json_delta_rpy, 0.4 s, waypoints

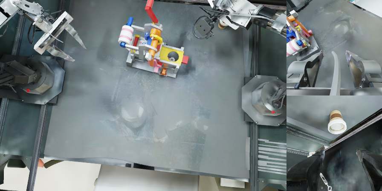R 300 -262 144, 37 -35 -86, 73 69 4, 58. L 63 264 210, -33 -65 -68, -76 62 -21, 47. Camera -196 22 919, 19 1 -98, 9 -100 1

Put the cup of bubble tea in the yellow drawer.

{"right": {"position": {"x": 5.2, "y": -7.0, "z": -37.4}, "rotation": {"roll": -1.1, "pitch": 1.0, "yaw": 0.1}, "grip": 0.99}, "left": {"position": {"x": -2.8, "y": 2.0, "z": 1.3}, "rotation": {"roll": 0.7, "pitch": -3.8, "yaw": -3.5}, "grip": 0.81}}
